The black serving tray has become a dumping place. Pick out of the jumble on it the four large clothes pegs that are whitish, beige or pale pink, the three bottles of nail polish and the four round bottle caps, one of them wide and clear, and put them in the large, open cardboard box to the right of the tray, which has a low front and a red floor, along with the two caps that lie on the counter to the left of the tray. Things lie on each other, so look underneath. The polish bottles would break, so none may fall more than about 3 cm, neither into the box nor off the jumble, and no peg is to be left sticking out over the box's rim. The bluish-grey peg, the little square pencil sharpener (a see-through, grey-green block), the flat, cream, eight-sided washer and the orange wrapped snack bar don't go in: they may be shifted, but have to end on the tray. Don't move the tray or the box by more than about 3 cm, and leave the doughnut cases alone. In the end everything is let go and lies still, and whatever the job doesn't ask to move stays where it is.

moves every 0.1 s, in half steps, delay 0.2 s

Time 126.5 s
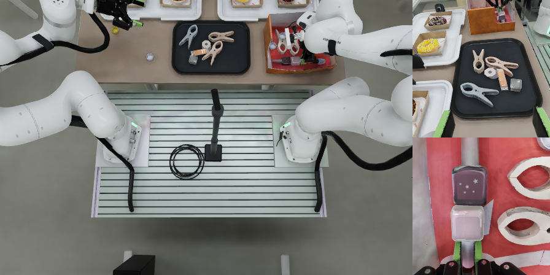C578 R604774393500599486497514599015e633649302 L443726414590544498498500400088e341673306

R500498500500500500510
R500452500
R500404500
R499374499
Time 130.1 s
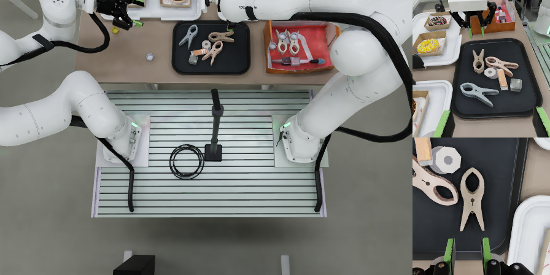C578 R523754423500600499497501600032e596643339 L443726414590544498498500400088e341673306

R487512507
R490510507
R493506504
hold
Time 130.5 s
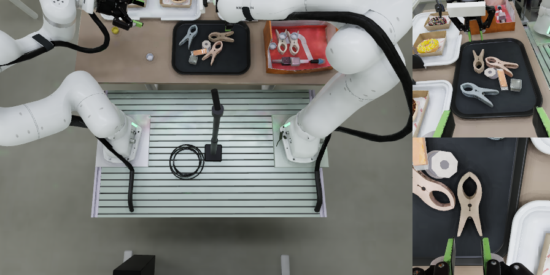C578 R521756424500600499497501600032e594643341 L443726414590544498498500400088e341673306

hold
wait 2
R499530501503500500516
R500558500501500499516
R501570501500500500514
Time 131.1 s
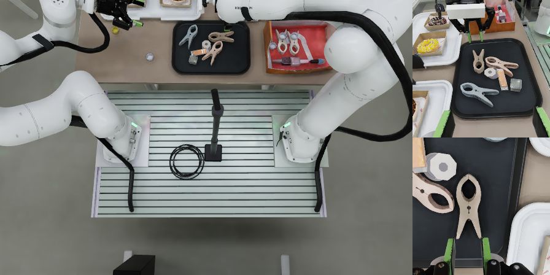C578 R521758424500600500498500600034e593644342 L443726414590544498498500400088e341673306

R500544503500500500505
R500526503
R501526499
R500530500
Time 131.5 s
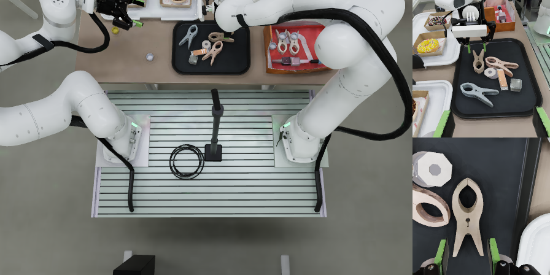C578 R521769424501600500498500600049e589645345 L443726414590544498498500400088e341673306

R500526500
R500516500
R500514500
R499514501
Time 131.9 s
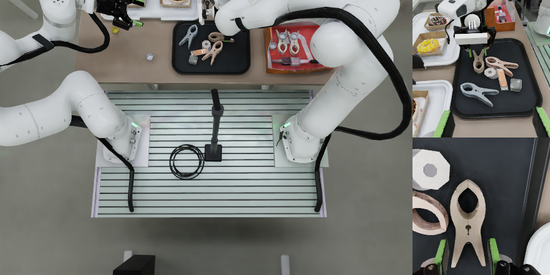C578 R521774424501600500498500600049e587646347 L443726414590544498498500400088e341673306

R500516500
R500516500
R500510500
R500504500
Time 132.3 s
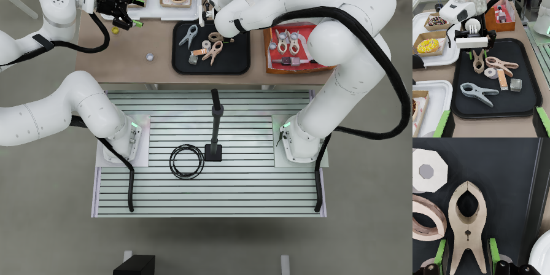C578 R521777424501600500498500600049e586647348 L443726414590544498498500400088e341673306

hold
hold
hold
R500500500501500501460
R500498500501500501460
